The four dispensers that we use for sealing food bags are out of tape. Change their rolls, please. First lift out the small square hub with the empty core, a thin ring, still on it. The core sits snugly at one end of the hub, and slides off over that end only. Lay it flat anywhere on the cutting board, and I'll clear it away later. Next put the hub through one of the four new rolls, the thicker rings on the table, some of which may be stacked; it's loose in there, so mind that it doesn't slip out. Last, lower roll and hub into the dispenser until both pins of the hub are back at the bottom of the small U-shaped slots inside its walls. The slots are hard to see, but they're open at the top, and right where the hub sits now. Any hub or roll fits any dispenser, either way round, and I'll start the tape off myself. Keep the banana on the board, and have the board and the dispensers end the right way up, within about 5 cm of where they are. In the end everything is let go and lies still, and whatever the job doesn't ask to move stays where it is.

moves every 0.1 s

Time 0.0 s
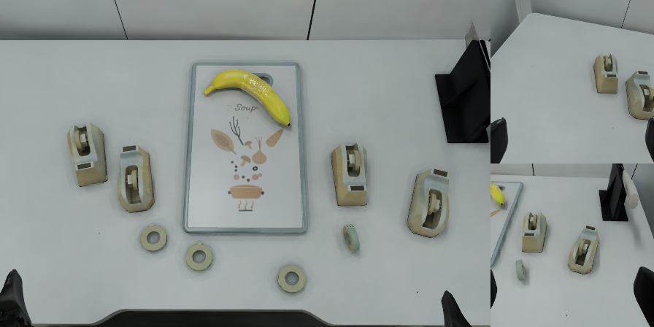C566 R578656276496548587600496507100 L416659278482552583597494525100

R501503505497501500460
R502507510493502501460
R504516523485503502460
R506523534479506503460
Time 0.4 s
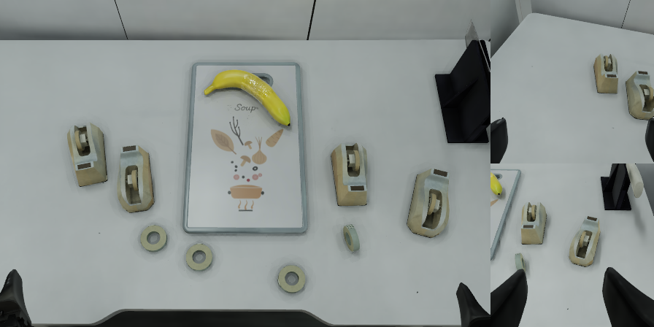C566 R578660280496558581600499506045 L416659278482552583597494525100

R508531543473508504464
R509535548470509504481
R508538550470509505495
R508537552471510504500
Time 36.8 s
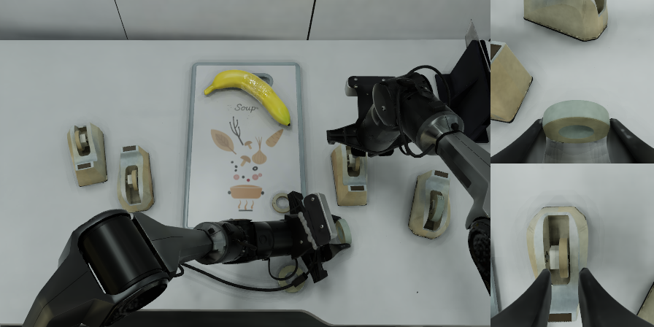C566 R554699344498599511600502504018 L543713311580556523527501404043

L504495498
L504495498
L504495498
L503495499
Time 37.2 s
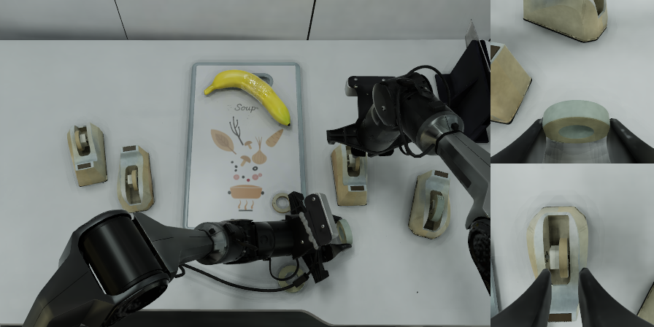C566 R554699344498599511600502504018 L544713311580556523527500404043

L502496499
L501497499
L501497500
L501497500
L501497500
L501497500
L500498500
L500498500
hold
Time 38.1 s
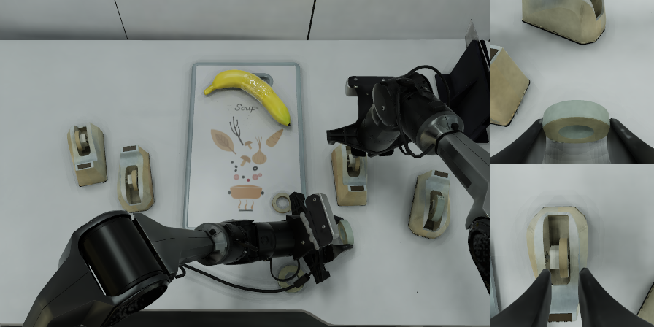C566 R554699344498599511600502504018 L544713311580555522527500404043

hold
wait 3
R499507501 L500503500
R498515501 L500506500
R499520501 L500509500
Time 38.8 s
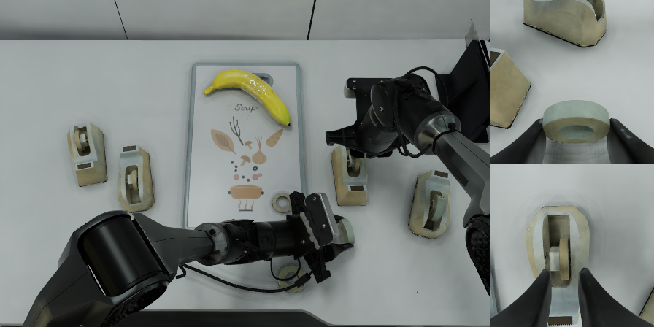C566 R554701344498599511600501504018 L545712311581554523527500404043

R499522501 L500513500
R500516500 L500513500
R501510499 L500510500
R501505499 L500506500
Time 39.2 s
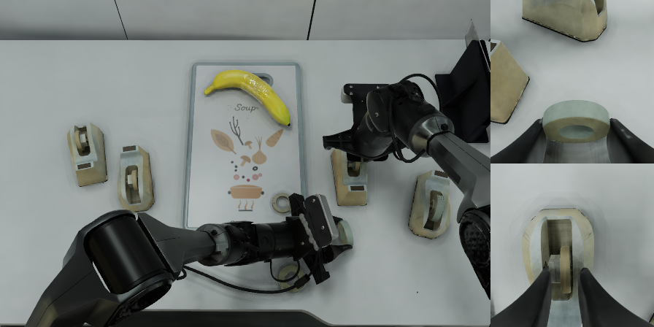C566 R554705344498599510600502504018 L544714311581555523527500404043

R501503499 L500505501
R501503499 L500505500
R501503499 L500504500
R501502499500500500482 L500503500
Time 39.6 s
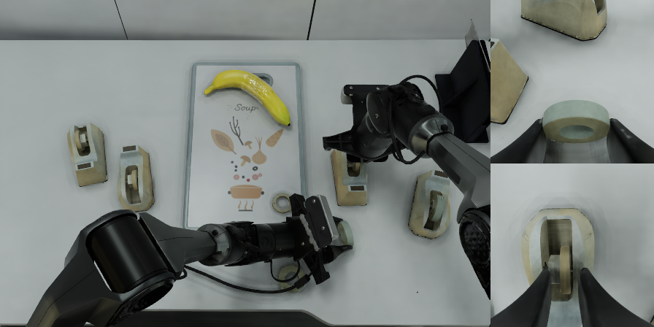C566 R554706344498599511600502504012 L545715311581555523527500404043

R500501499500500500482 L499502500
R500501500500500500494 L499502500
R500501499500500500495 L499502500
R500501499500500500495 L499502500
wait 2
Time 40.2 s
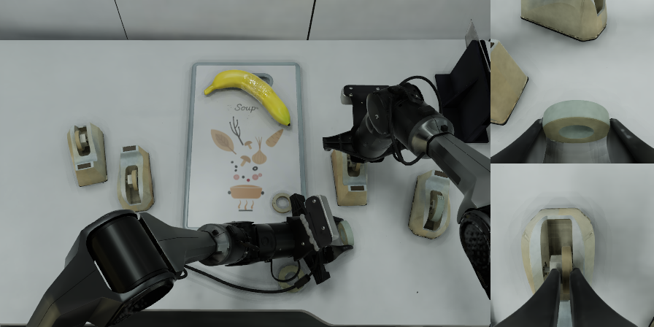C566 R554706344498599511600502504006 L545715311581554523527500404043

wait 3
L499501500500499500522
L499501500500499500522
L499501500500500500519
hold
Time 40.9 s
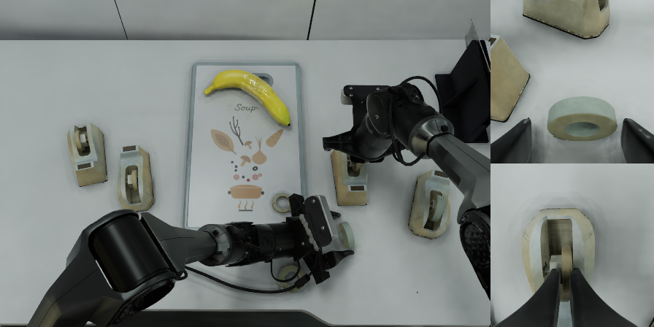C566 R554706344498599511600502504006 L545716311580555523528500404064

hold
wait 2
R501493500 L495493498
R501486500 L491486497
R500473499 L482474499501500499500
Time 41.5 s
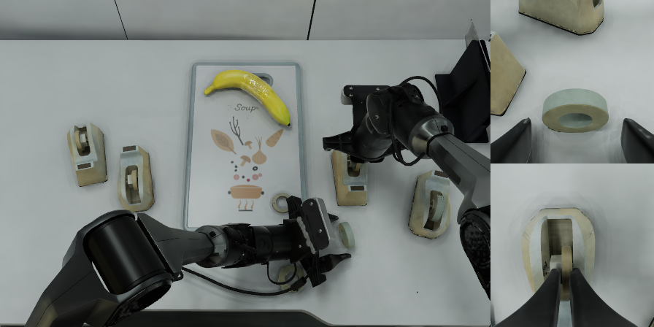C566 R554706344498599511600502504006 L542714309580556522526500403064

R500461500 L477463502502499498500
R491452508505495502495 L467457523507498494500
R482449516510490505495 L461454541513497490500
R465450527519480509495 L459453560519497487500
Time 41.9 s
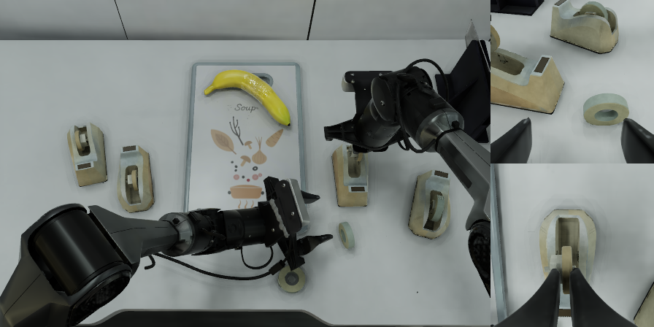C566 R551695345495599514600503509006 L532702318583548528529506404064

R452451535525473512495 L459453569523497485500
R451457536526474512495 L467454573525498483472
R456461534525477511495 L475454575526498483472
R469469525519484508495 L489462566523499485485
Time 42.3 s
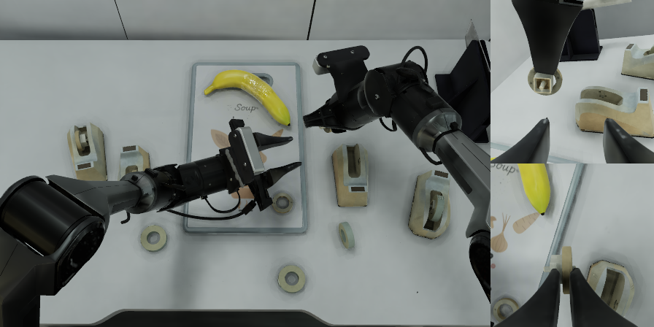C566 R538687355478593531593510536006 L521688343588523541536524410037

R479474519514489505495 L499471553519500488500
R488478513509494503495 L505483533513500492500
R493481510507497502495 L506490520508500495500
R495484508505498502495 L504494510504500498500
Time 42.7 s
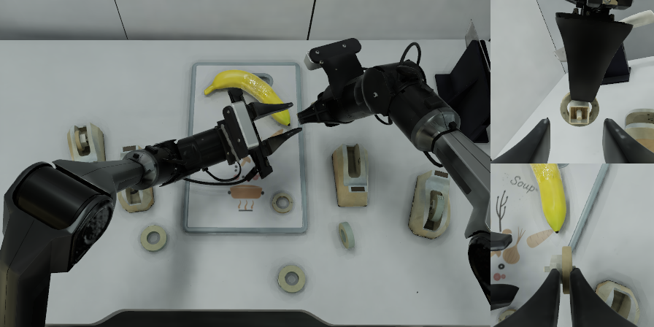C566 R534685357474590535590510542006 L522684353590510543538533414037

R496485507505498502495 L502496506
R496485507505498501495 L501496504
R496485507505499501495 L500497504
R497487506504499501495 L500497504
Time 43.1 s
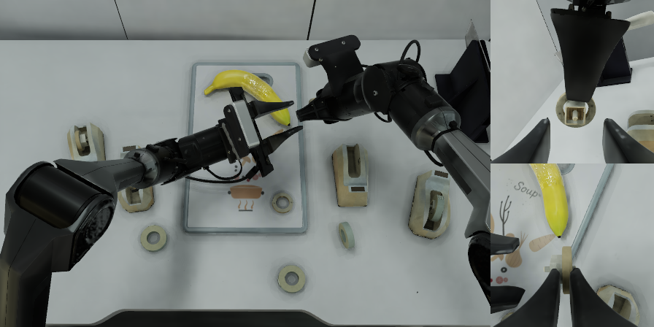C566 R534683358473589537590510543006 L522684354590509543538534414037

R498490504503499501495 L500497504
R499494502 L500498503
R500497501 L500499502
hold
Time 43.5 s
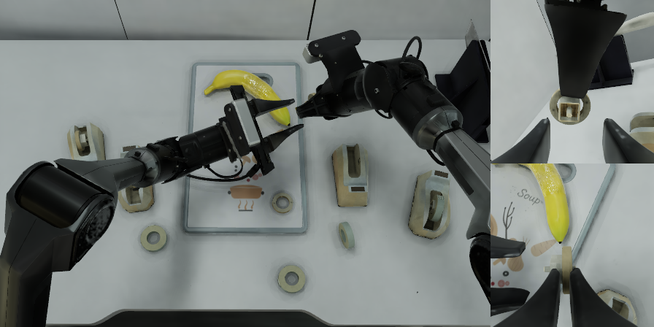C566 R533681359472588538589509544006 L522683354590509543538535414037

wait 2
L503499503502500501500
L505499506504499502500
L508499508505499503500
L511501508504499504500
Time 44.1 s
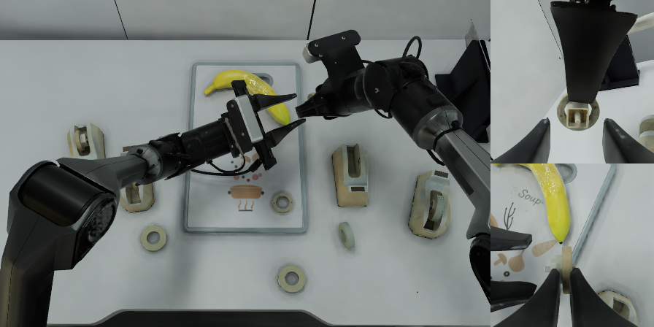C566 R533681359472588538589509544006 L523682357589507544538538416037

L513502506502499503500
L513503505
L508503502
L504503501
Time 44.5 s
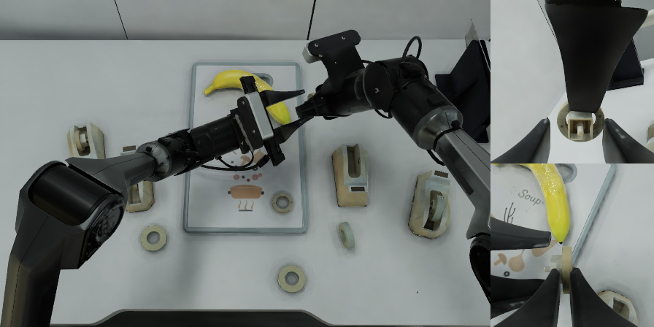C566 R533681359472588538589509544006 L527682358589508545538540417037

L502503500
L502502499
L502502499
L502502499
L502502499500500501464
L501501499500500501464
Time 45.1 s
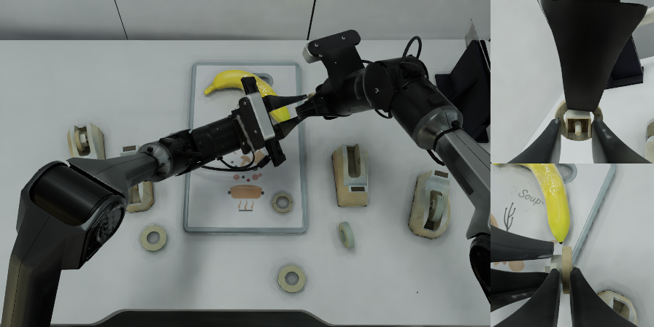C566 R533681359472588538589509544006 L527683358589509545538540417019

L501500500500500500479
L500500500500500500485
L500500500500500500485
L500500500500500500485
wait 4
R505501501
R509502504
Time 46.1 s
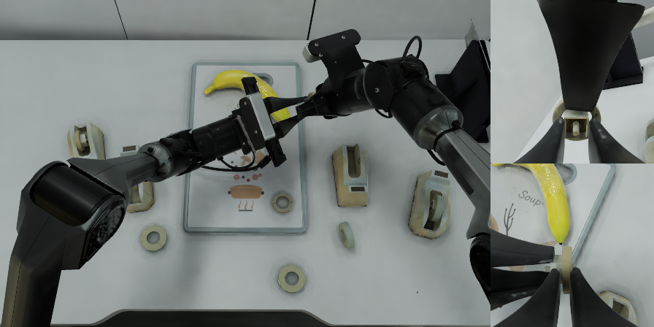C566 R533681359471588538589509545006 L527683358589509545538540417017

R514502506
R520503509
R523504503501499496495
R526505497503497493495
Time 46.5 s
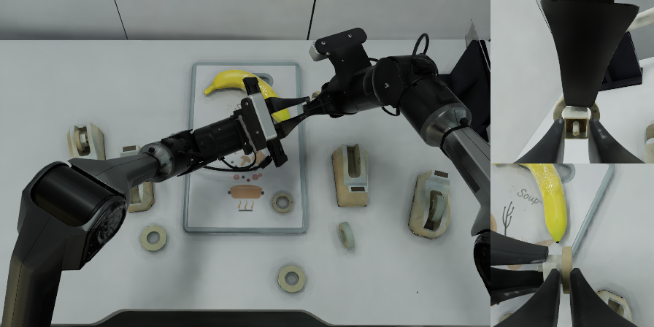C566 R536681359470588538588510546006 L528683357589509544537540416017

R521509474507489485495 L498501501
R512512452510482479495 L497501501
R499519432511474473495 L493502506
R486525417509470470495 L488503512499496501490
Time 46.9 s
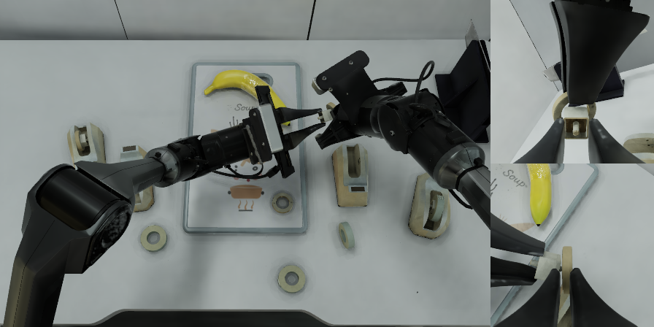C566 R541679352481583552579481559006 L533682350593506535530542414017

R472535411505468468495 L485504519498493502490
R456542406501467467494 L481504529498489503490
R434549412501466467495 L479502541497485503490
R413553414503464469495 L478496551498482501490
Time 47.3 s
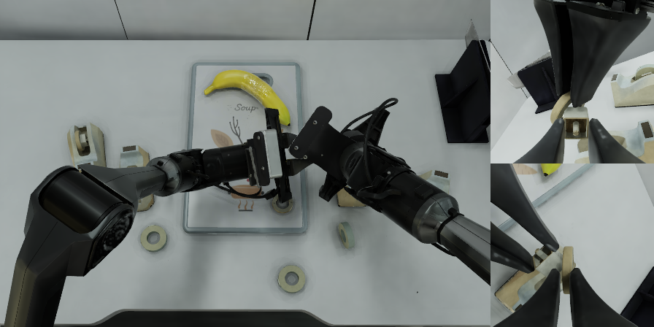C566 R541683341505581559546446570006 L534687339597510523517542411017

R394557423506465475495 L476488560498479499490
R376561428508464482494 L476480564500478497490
R500500500500500500494 L484453561503479490490
R500500500500500500494 L495453539504487490490
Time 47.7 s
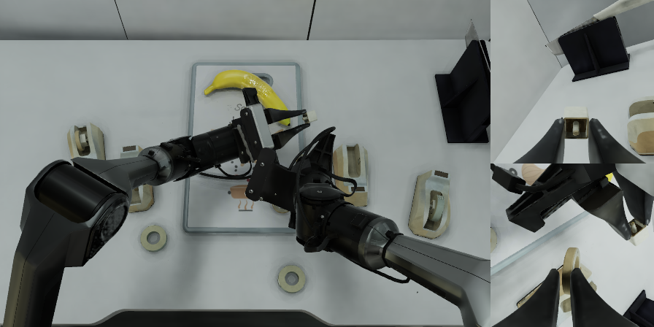C566 R528688335506578562530439574007 L526687357589512544536541416017

R512496506 L502474510502496495490
R504502502 L508490495
R502502501 L509493493
R502502501 L509492492500503498490
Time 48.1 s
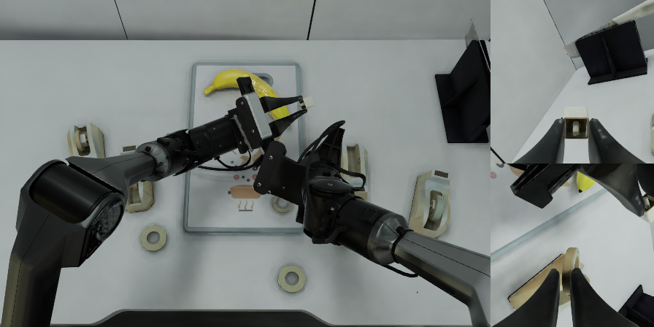C566 R530687336507578562530439574007 L525685359588511546539541417017

R502502501 L508493493500503498490
R502502501 L505493496
R502502501 L503495497
R502502501 L502497498
